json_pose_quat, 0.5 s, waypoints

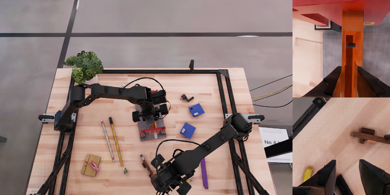R -261 -69 126, -15 17 -97, 71 70 1, 24. L 23 -17 74, -21 -27 -94, -17 96 -24, 14. Camera -303 8 1029, 43 1 -90, 1 -100 -1
{"right": {"position": [-0.261, -0.069, 0.126], "rotation": [0.103, -0.384, -0.916, -0.048], "gripper": 0.024}, "left": {"position": [0.023, -0.017, 0.074], "rotation": [0.117, 0.071, -0.982, 0.131], "gripper": 0.014}}

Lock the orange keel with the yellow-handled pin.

{"right": {"position": [-0.290, -0.143, 0.067], "rotation": [-0.072, -0.538, -0.839, 0.051]}, "left": {"gripper": 0.000}}
